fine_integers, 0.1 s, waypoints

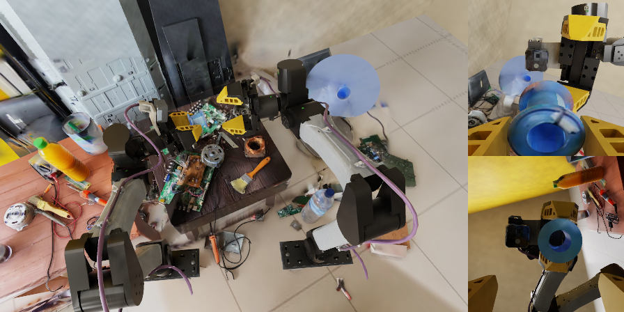R 309 16 318, -2 100 -10, -21 -10 -97, 77. L 302 96 295, 39 -92 6, -87 -36 33, 48. Camera -97 14 843, 47 -2 -88, -8 -100 -2
30936,1570,31818,-16618,1573,1770,7719,30173,9586,29508,15225,-6693,12877,4843

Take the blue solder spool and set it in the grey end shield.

30918,1544,31858,-16643,1651,1727,7827,29705,9397,31340,14635,-7415,13755,600
